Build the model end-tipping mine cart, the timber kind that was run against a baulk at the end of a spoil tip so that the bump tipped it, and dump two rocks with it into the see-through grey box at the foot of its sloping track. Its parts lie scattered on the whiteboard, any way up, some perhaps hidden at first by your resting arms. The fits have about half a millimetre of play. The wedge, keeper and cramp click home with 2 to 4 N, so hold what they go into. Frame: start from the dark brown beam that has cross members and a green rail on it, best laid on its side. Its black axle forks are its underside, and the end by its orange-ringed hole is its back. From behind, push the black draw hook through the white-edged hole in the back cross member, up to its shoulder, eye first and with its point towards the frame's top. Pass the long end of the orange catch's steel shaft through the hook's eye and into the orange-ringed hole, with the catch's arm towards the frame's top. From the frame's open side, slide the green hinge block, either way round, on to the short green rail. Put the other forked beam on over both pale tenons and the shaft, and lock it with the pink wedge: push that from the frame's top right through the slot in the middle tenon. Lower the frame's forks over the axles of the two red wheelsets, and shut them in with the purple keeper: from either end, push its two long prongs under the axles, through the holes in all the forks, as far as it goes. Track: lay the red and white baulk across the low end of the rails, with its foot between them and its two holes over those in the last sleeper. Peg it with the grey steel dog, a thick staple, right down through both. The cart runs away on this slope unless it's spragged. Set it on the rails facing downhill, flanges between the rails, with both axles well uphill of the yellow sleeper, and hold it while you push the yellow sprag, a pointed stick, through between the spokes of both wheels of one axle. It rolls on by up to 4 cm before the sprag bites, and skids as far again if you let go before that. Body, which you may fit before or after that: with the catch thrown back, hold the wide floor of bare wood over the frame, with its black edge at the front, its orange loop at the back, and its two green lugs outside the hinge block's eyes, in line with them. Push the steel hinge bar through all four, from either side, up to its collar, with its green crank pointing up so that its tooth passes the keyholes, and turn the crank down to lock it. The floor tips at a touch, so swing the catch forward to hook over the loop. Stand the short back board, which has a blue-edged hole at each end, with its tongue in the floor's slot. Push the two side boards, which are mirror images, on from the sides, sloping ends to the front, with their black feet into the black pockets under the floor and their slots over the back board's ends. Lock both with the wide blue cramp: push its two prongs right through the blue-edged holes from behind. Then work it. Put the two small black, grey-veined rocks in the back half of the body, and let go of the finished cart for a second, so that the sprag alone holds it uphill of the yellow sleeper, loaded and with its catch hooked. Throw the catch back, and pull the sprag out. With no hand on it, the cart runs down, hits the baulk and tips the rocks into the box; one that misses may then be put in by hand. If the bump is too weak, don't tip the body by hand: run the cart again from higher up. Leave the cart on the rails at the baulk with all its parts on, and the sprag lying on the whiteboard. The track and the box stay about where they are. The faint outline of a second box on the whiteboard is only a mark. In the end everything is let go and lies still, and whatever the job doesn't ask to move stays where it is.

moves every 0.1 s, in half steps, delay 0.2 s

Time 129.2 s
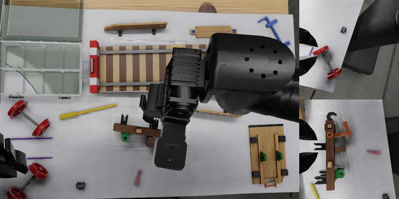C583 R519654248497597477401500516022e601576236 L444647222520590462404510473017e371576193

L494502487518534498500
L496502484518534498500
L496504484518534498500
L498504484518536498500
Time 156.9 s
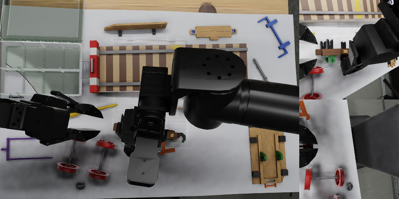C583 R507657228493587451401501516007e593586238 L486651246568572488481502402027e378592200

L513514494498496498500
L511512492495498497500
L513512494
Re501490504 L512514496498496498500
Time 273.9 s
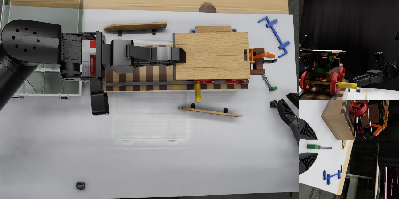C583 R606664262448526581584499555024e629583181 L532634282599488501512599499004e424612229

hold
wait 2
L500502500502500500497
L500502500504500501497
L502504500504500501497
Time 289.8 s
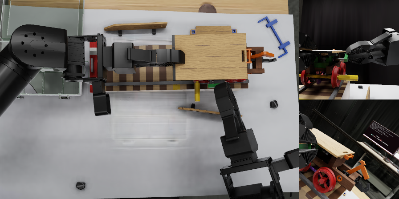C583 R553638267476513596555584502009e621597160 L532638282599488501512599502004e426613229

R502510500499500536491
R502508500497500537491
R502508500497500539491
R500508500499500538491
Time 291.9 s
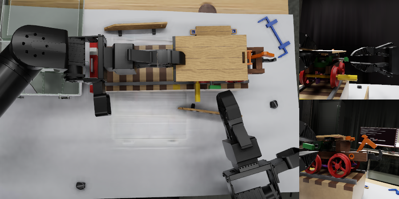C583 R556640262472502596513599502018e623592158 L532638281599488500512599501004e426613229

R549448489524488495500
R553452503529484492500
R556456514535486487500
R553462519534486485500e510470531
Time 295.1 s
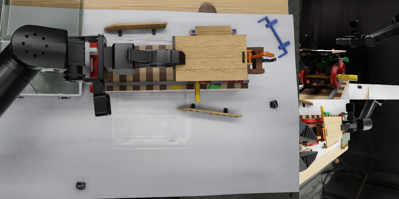C583 R595620283410534527524489596018e629581188 L532638281599488500512599501004e426613229

R473520506489476475500
R471520506489480477500
R478512505494486485500
R480508503497492492500
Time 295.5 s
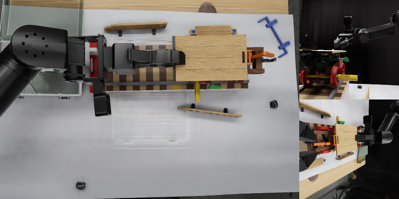C583 R591626284416553509508496600018e627583194 L532638281599488500512599501004e426613229

R482512500497494496500
R482512498497494496500
R484510498
R486508498498496498500
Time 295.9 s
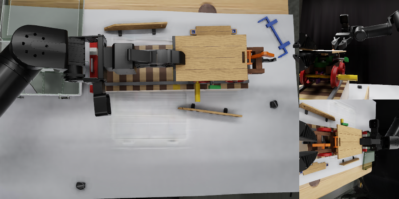C583 R588628284418557503502498600018e625584197 L532638281599488500512599501004e426613229

R488510498497496496500
R486510500
R488506500498498498500
R492504499
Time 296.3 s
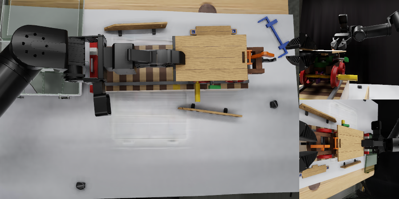C583 R586630284419559501501499600018e625585198 L532638281599488500512599501004e426613229

hold
hold
hold
hold
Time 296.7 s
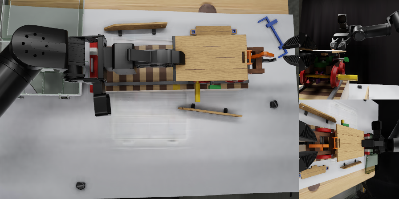C583 R585630284419559500500500600018e625585199 L532638281599488500512599501004e426613229

R490508499
R482514498500496500500
R479516497
R482512498
R486508500
R488512498
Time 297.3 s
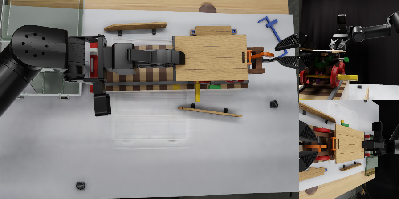C583 R581633284419559499498499600018e624587199 L532638281599488500512599501004e426613229

R488512498
R490510497
R492508497
R494508499
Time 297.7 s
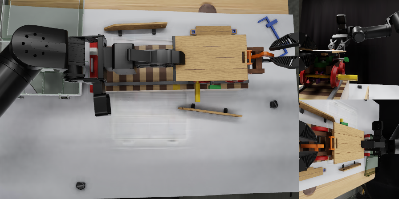C583 R579634284419559499498500600018e624587199 L532638281599488500512599501004e426613229

R498506498498500500481
R500504498498500500481e503492504
R500502500500500500487e503492504
R502502500500500500494
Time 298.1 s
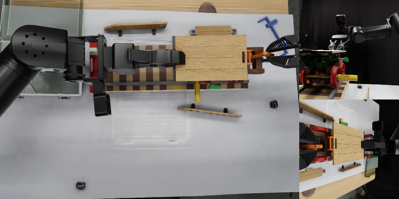C583 R578635283419559498498500600006e624587199 L532638282599488501512599501004e426613229

R502502500500500500494
R502502502500500500494
hold
hold
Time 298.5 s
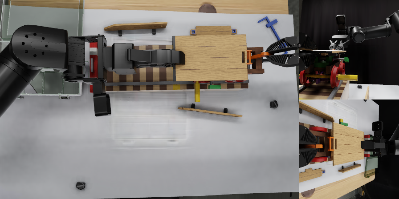C583 R578635283419558498498500600006e624587200 L532638282599488501512599501004e426613229

hold
hold
R498498500500502484494
R492494499500502468494
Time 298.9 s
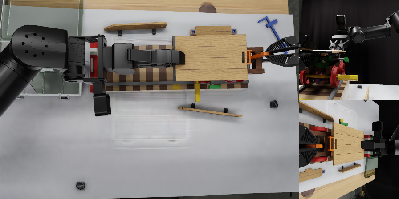C583 R578635283419558498498500600006e624585200 L532638282599488501512599501004e426613229

R488492498501498462494
R485492496501498462494
R485494496501498462494
R485494496501498462494
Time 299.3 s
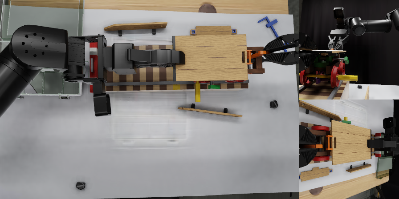C583 R576634284436577499499501600006e626581199 L532638282599488501512599501004e426613229

R491496495501498478494
R489498495502498482494
R490498497500500474494
R490498497501500476494
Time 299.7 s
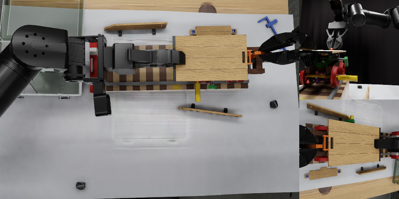C583 R574633284452588499499500600007e626578201 L532638281599488500512599501004e426613229

R490498497501498476494
R488498498500498472494
R488498500499500478494
R494500499501500490494
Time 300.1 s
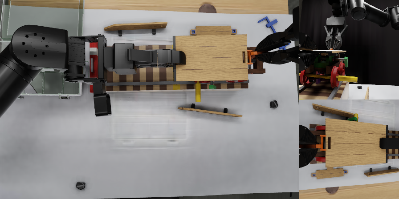C583 R572633283472596499498500600007e624579205 L532638281599488500512599501004e426613229

hold
hold
hold
hold
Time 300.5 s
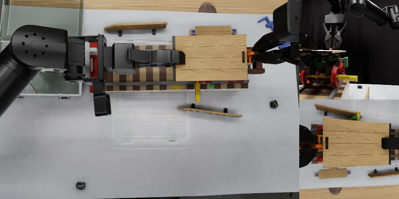C583 R571633283475597499498500600007e623579207 L532638282599488501512599501004e426613229

R500500500500500500514
R500500500500500500508
R500500500498500500506
hold
hold
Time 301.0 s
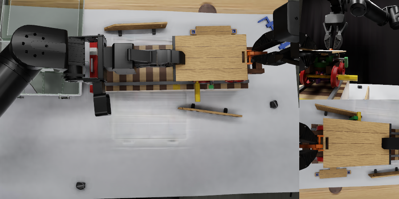C583 R572633283475597499498500600014e623579207 L532638282599488501512599501004e426613229

hold
hold
R502486500
R506474499
R508466501
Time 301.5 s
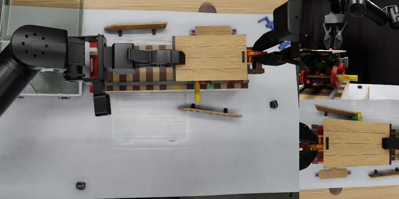C583 R572632283475597498498501600014e623579207 L532638282599488501512599501004e426613229

R508464503
R510472527504496497500
R513480549505492495500e488488532
R513500563507486493500e480490543
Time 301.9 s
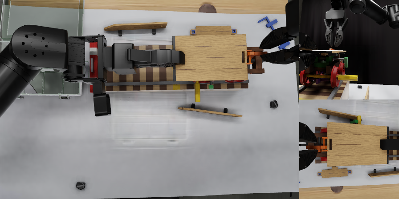C583 R574626285476597499497500600014e623577209 L532638282599488501512599501004e426613229

R516512571508482487500
R512516561507486489500
R510524555506488487505
R512534559508488483505
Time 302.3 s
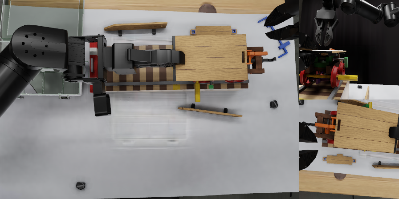C583 R576628298483599502485496599014e618577217 L532638282599488501512599501004e426613229

R505536554506488483500e471494540
R504544546505494481507e473494536
R506552544505500477506
R501556534503500479500
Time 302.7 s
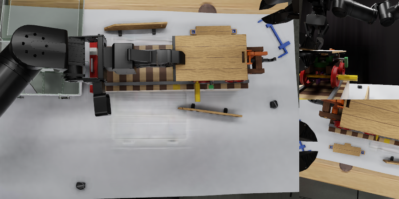C583 R578635309496600506478493597019e612578224 L532638282599488501512599501004e426613229

R499560520501508480505
R497568510499516478500
R492558501498510482500
R494552489496512486500
